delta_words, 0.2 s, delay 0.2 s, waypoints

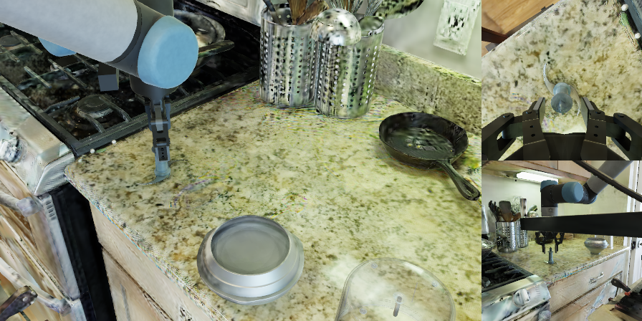R -132 487 700, 0 100 0, -17 0 98, 45. Camera 552, 0 60 80, 100 0 0

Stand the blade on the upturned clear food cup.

R down 2 ccw 1 close 35
